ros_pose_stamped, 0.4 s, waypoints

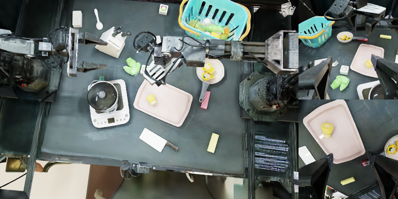R 8 -55 171, -2 -3 -100, 74 -68 1, 60. L 43 154 237, 9 -97 -21, -100 -9 -1, 71. Camera -247 -15 953, 21 1 -98, 9 -100 1
right_pose: {position: {x: 0.0081, y: -0.0554, z: 0.1711}, orientation: {x: 0.915, y: 0.402, z: -0.015, w: 0.011}}
right_gripper: {position: 0.0602}
left_pose: {position: {x: 0.0428, y: 0.1540, z: 0.2371}, orientation: {x: 0.572, y: -0.526, z: 0.469, w: 0.420}}
left_gripper: {position: 0.0708}

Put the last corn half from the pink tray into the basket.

right_pose: {position: {x: -0.0437, y: -0.0140, z: 0.1079}, orientation: {x: 0.957, y: 0.291, z: -0.006, w: 0.003}}
right_gripper: {position: 0.0605}
